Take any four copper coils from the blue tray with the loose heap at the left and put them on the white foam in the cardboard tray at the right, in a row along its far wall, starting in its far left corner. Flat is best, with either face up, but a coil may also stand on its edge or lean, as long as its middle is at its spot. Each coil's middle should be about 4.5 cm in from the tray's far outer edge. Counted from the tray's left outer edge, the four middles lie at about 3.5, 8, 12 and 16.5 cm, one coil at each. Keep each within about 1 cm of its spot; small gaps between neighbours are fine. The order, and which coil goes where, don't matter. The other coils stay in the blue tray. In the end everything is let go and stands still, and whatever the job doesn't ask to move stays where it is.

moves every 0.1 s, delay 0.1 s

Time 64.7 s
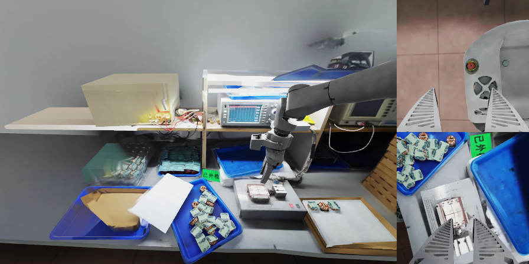C530 R571635387497600509532493595045e601519310 L438729263494599510599506492119e432592193 E500530

R447511536504504497500e448520529
R429516530503504499500e438526527
R414521519502504501500e433532521
R405524505501503503500e432534513
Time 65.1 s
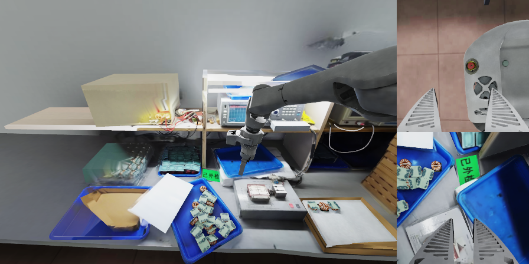C530 R540640401498599514539488591045e577529320 L438729263494599510599506492119e432592193 E500530

R406526491499503505500e437534505
R416524482497503505500e444530499
R434519479497503504500e456524496
R457512484498501503500e473515496
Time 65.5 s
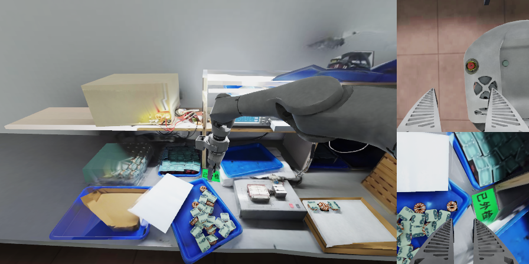C530 R511647396492599512543492590045e560538322 L438729263494599510599506492119e432592193 E500530

R484507492e489507498
R498502499
hold
hold
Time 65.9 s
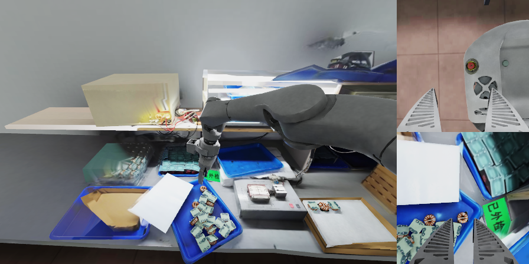C530 R507648394491599512543493590045e554541321 L438729263494599510599506492119e432592193 E500530

hold
R500507500500499499500
R500513501
R500516502500497499500
R500514502501496500500
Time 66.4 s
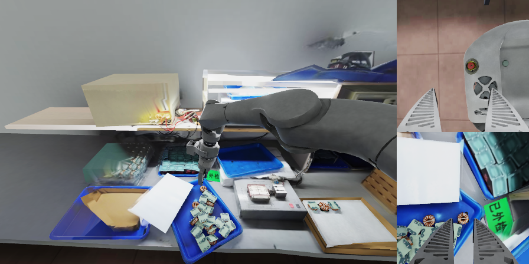C530 R507652394492599511542494590045e553543320 L438729263494599510599506492119e432592193 E500530

R499514501501496500500e498511497
R501515502500497499500
R500517501500497500500
R498515501500497500500e492513495
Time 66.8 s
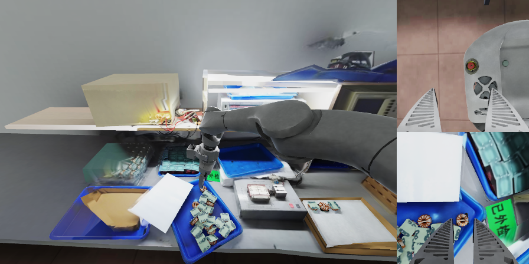C530 R506658394491599511538494592045e550549319 L438729263494599510599506492119e432592193 E500530

R501513502
R495511501
R497511499
R500510500e496510496
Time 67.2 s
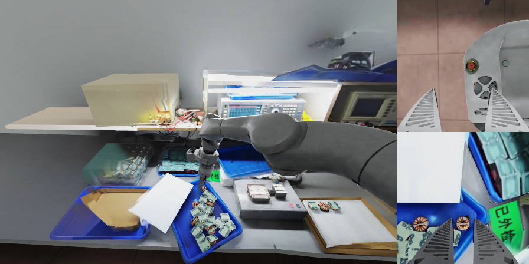C530 R506662395491599510538494592045e547554316 L438729263494599510599506492119e432592193 E500530

R501509500
R497507500
R498506499
R500505500
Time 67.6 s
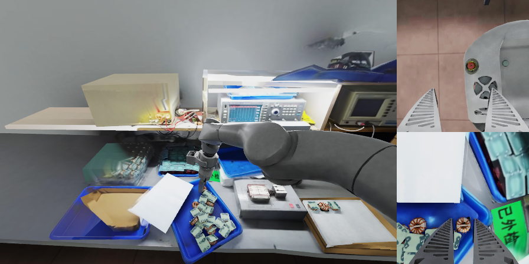C530 R506665395491599511538494592045e545557314 L438729263494599510599506492119e432592193 E500530

R501503501501499499481
R501502501501499499481
R502500502500499499492
R502500502500499500493
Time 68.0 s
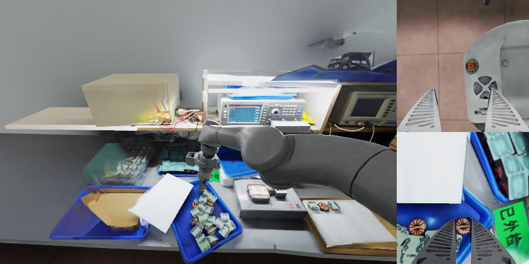C530 R506666394491599511537493593033e544559314 L438729263494599510599506492119e432592193 E500530

R502501502500499500493
R502501501501500499493
R502496501
R501492501
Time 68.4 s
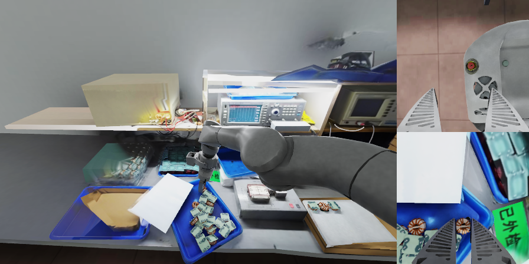C530 R506666395492599511536493593033e545558314 L438729263494599510599506492119e432592193 E500530

R501487501
R501483502e517480512
R503480503e512486507
R508484503
